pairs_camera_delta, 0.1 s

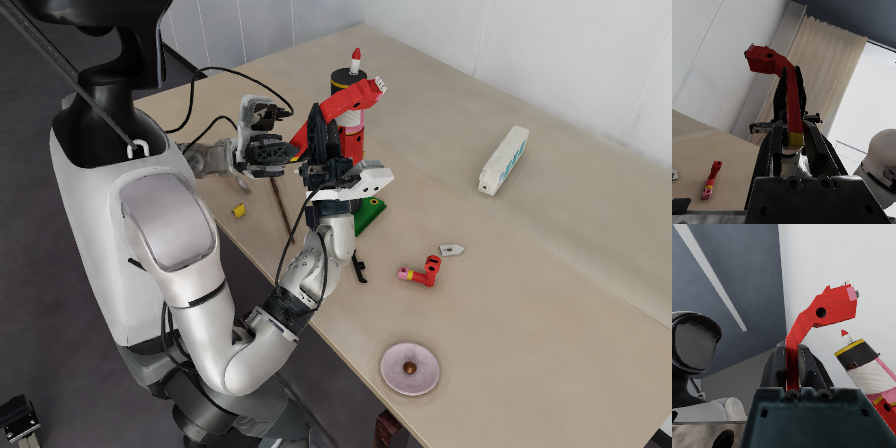R -20 -143 647, -11 -99 -8, 69 -14 71, 11. L -48 -99 682, 70 0 -71, -71 13 -69, 21. Camera 624, 0 -73 -69

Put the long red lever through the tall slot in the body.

R: position x=+0 y=+1 z=-2 rotation rx=+0.7 ry=+0.6 rz=+0.1 grip=-11 | L: position x=+0 y=-2 z=+1 rotation rx=-0.2 ry=+0.0 rz=-0.4 grip=+1
